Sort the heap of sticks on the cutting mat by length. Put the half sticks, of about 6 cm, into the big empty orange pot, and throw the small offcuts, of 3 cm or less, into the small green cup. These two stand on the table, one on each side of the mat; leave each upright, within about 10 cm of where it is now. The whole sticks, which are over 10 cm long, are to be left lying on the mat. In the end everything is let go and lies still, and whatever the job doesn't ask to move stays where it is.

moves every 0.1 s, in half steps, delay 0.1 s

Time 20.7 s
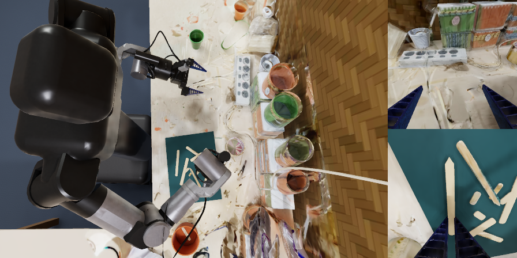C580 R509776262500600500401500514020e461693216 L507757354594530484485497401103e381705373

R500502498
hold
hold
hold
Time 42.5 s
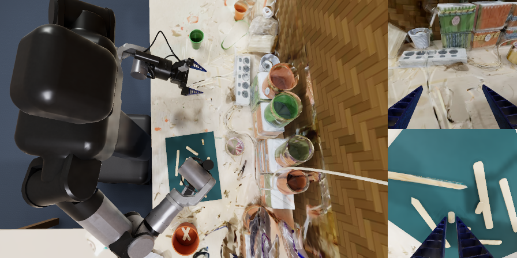C580 R498776255500600500414500551009e449696207 L507757354594530484485497401103e381705373

R498502498500500500491
R498502500500500500491
R498496500500500500491
R498490500
R500480498
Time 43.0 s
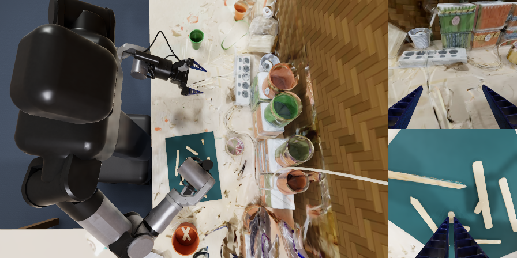C580 R498776255500600500414500551010e449696206 L507757354594530484485497401103e381705373

R500474500
R504474500
R502476502
R502486500
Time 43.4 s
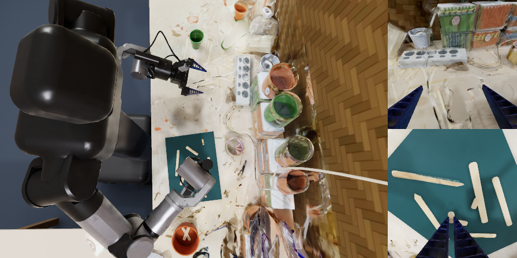C580 R498771255500600500414500552010e449695205 L507757354594530484485497401103e381705373

R502494502
hold
hold
R501498518500490500491
R500498534500480500491
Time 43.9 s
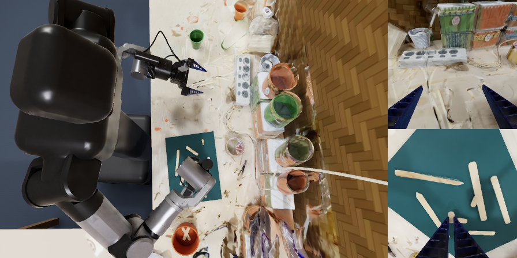C580 R498770256500600500413500549010e451695207 L507757354594530484485497401103e381705373

R499500568500460500491
R499502590498446500491
R499500606500438500491
R499500602498438500491
